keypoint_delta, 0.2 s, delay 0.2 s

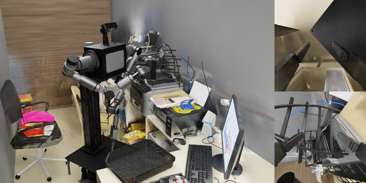R 196 559 2010, 61 29 74, -6 95 -32, 84. L -208 1148 1788, -14 95 -28, -21 24 95, 56. Camera 964, 0 34 94, 100 0 0

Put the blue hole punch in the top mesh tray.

R514507487497485501512494497 L500500500501499496499501504
